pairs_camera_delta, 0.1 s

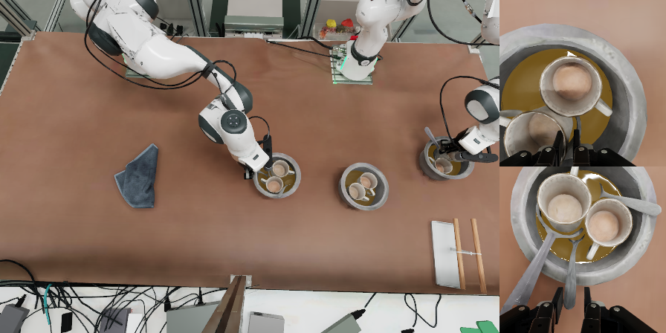R 4 12 971, 14 37 92, 1 93 -38, 28. L 801 -63 1031, 3 28 96, -99 -9 6, 15. Camera 1037, 0 -32 -95

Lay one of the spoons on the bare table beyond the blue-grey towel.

R: position x=-2 y=-2 z=+10 rotation rx=+1.2 ry=+1.2 rz=+2.0 grip=-3 | L: position x=+2 y=+8 z=+6 rotation rx=+0.4 ry=+0.0 rz=-1.5 grip=-15
